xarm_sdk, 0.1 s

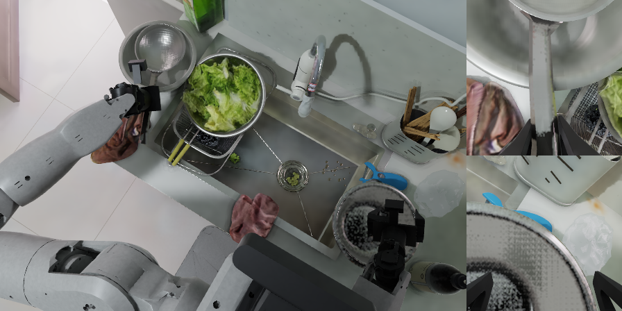R 449 -245 109, 79 0 -62, 32 -86 40, 89. L 390 502 112, 38 10 -92, 52 -84 12, 22. Camera 142 88 1202, 20 11 -97, 50 -87 0
right.set_servo_cartesian([448.8, -244.7, 109.0, 146.7, -42.6, 44.3])
right.set_gripper_position(843)
left.set_servo_cartesian([390.1, 502.2, 111.7, 172.4, -21.6, 34.5])
left.set_gripper_position(210)

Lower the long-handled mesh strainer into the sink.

left.set_servo_cartesian([391.1, 503.9, 113.4, 172.4, -21.7, 34.4])
left.set_gripper_position(0)
